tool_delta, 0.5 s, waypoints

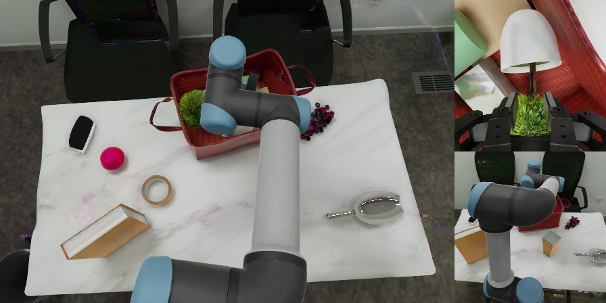R -9 901 399, -5 100 2, -26 0 -97, 27. Camera 1104, 1 96 28, 100 -1 0

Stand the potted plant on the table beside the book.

R501502582500500501499
